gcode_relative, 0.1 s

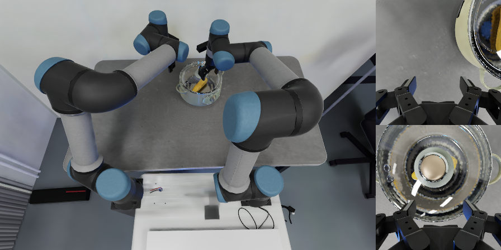R 548 -113 200, 6 5 -100, 52 -86 -1, 74. L 628 125 182, 0 0 -100, -64 -77 0, 70. Camera -177 9 998, 48 0 -88, -2 -100 -1

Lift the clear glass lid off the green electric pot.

T1 G91 G1 X4.4 Y4.3 Z-1.3 A-0.1 B0.4 C0.0 S74.1
T2 G91 G1 X0.0 Y0.0 Z0.0 A0.0 B0.0 C0.0 S69.8
